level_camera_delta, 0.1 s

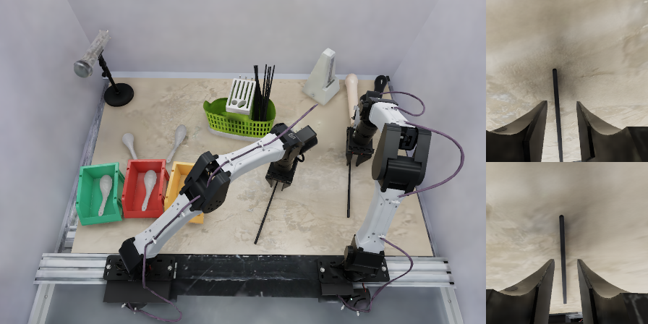R 381 947 506, 3 100 -1, 98 -3 -18, 27. L 119 951 422, 6 99 9, 93 -2 -36, 30. Camera 975, 0 88 47, 100 0 0

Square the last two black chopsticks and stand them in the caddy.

R500506509502500502501 L492502497498499503501
